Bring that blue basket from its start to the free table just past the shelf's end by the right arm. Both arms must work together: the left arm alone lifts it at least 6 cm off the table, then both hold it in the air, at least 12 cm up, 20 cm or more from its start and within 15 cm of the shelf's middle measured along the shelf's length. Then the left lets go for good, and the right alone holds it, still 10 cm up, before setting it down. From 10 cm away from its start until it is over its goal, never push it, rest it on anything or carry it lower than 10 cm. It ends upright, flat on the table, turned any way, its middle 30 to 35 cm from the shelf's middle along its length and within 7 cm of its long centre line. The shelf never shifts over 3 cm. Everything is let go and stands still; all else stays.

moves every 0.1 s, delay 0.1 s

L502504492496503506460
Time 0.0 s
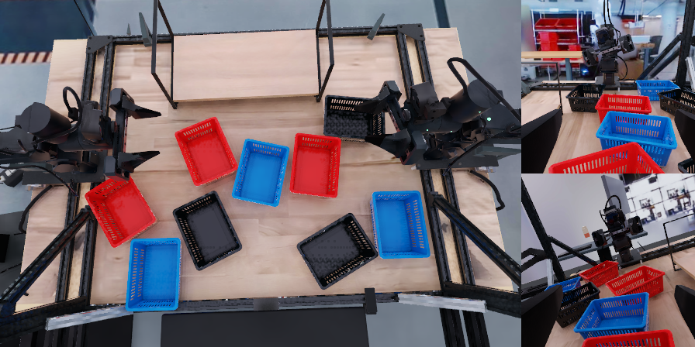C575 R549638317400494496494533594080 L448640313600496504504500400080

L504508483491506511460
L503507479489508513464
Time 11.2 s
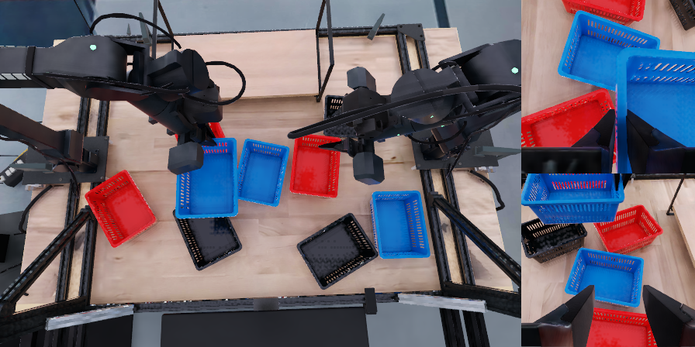C575 R524624303426568505504497600034 L479640310546588486506481402005

R487498498505499490500 L520497527
R487498498505499490500 L520497528
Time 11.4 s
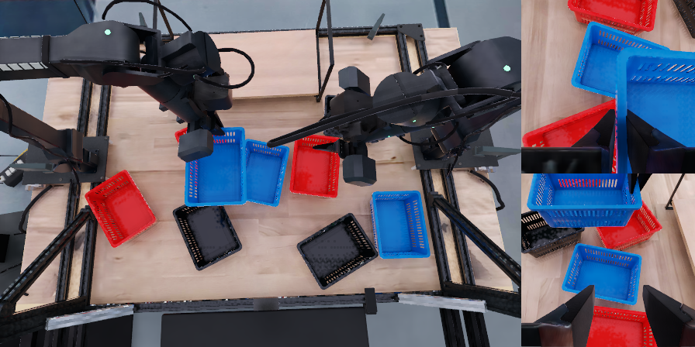C575 R522623303431572507503493600034 L483640315546588486506481402005

R486499498505500489500 L520497528
R487500498504500489500 L520497527
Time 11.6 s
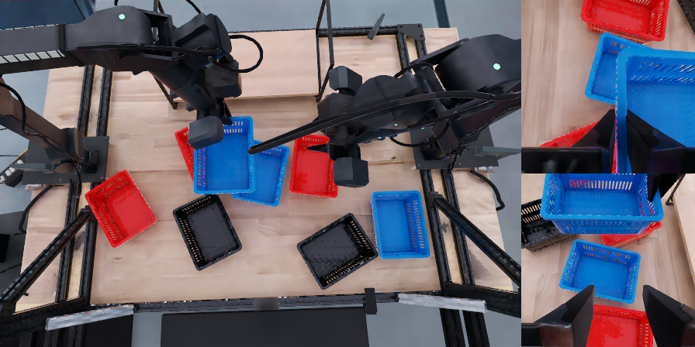C575 R519623302436576510502489599034 L487639321546588486506481402005

R486500498504500489500 L520497527
R492500499503499494500 L512498516
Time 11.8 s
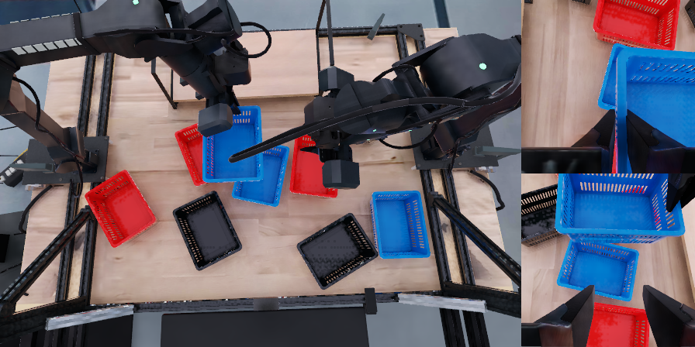C575 R516623302442581512501487599034 L491639327546588486506481402005

R493500499503499495500 L510498514
R492501500503500495500 L512498515
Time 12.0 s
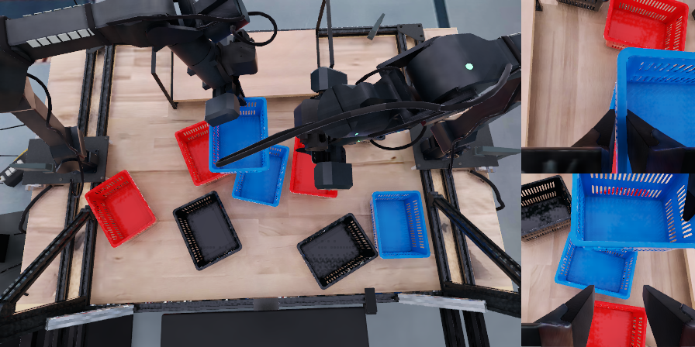C575 R515623302444582513500485599034 L493639329546588485506480402005

R491500500503500494500 L512498518
R495501500501500496500 L507498509
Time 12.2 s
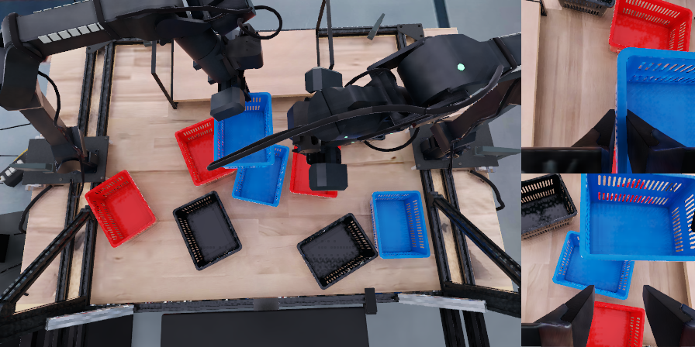C575 R513623301448584515500483599034 L495639333546588486507480402005

R496500500 L505498507
R496501500501499499500 L506498508
